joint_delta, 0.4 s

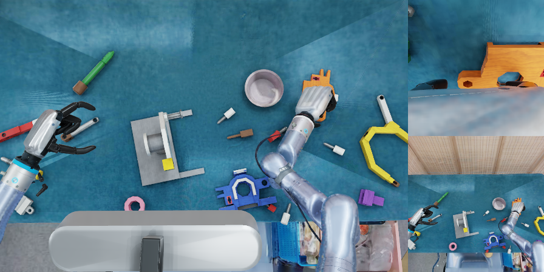R joints 55 -109 31 -48 -7 62 -96, 501 -361 30, -4 -30 -95, 99 -14 0, 82, tips -22 77 135, -34 141 146, -35 76 91, -47 74 74, -61 70 60. L joints -29 -63 -6 -91 93 68 -53, 395 223 270, 4 -98 -17, 96 0 27, 78, tips 14 80 136, 30 142 150, 31 83 91, 43 84 73, 56 79 58. Camera 235 -33 1152, 16 0 -99, 1 -100 0

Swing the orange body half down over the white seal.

R498480492540487477517506t500500500i500500500 L500500500500500500500506i500500500
